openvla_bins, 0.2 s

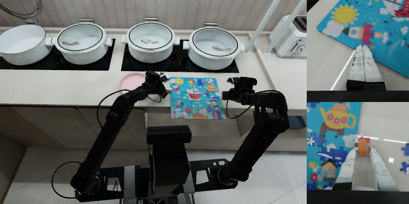R 418 -49 948, -7 -16 98, 100 -7 6, 26. L 105 -78 999, 76 -6 64, 46 75 -48, 0. Camera 809, 0 -55 -84

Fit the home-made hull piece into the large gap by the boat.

107 129 126 127 103 89 49 128 128 128 128 128 128 0
